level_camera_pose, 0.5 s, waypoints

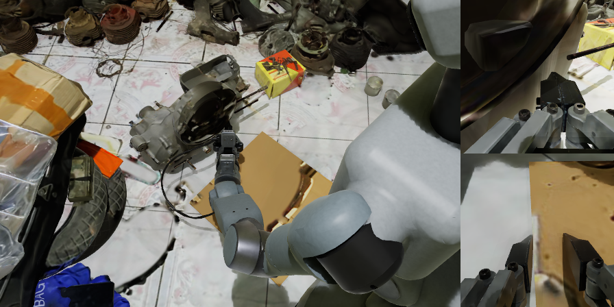R 213 1310 464, -58 62 -53, -71 -6 70, 30. L -8 1221 853, 1 17 99, 100 0 -1, 0. Camera 1321, 0 86 52, 100 0 0
R553827366442562447429494570030 L498805463501517599600500499000

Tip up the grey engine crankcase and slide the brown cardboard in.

R554828368442563448430494571030 L496797468500511599600501500000
